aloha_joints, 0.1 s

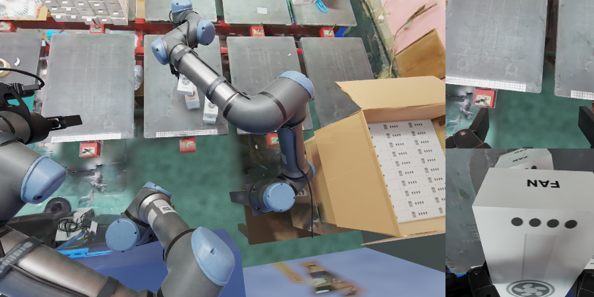R joints -60 -130 -60 -98 105 44, 616 -30 158, -39 8 -92, -30 -95 5, 68. L joints -46 -54 -111 -85 71 40, 373 363 409, 45 -2 -89, 0 -100 2, 88. Camera 79 3 986, 21 -15 -97, -22 -97 11
[-0.794, -0.949, -1.941, -1.485, 1.239, 0.705, 1.00, -1.053, -2.263, -1.050, -1.716, 1.832, 0.776, 0.78]

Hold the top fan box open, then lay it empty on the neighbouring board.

[-0.794, -0.949, -1.941, -1.485, 1.239, 0.705, 1.00, -1.060, -2.206, -1.093, -1.626, 1.857, 1.027, 0.32]
